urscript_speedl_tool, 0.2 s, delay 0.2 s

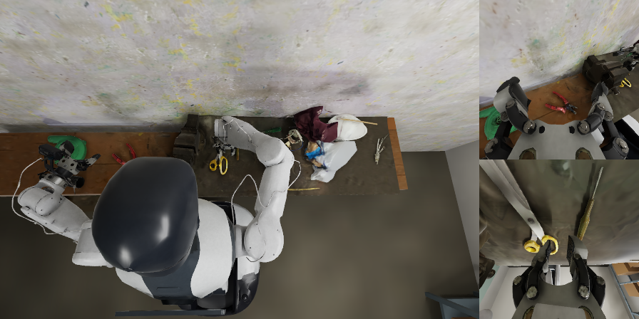R -62 1194 344, -1 99 -14, 100 1 -1, 31. L -630 889 271, 36 26 90, 93 -1 -37, 120. Camera 1242, 0 97 24, 100 0 0

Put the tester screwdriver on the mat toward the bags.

speedl(in_tool([-0.003, 0.043, 0.005, 0.00, 0.10, 0.00]), a=5) # right
rq_move(190) # right
speedl(in_tool([0.000, 0.000, 0.000, 0.00, 0.00, 0.00]), a=5) # left
rq_move(0) # left
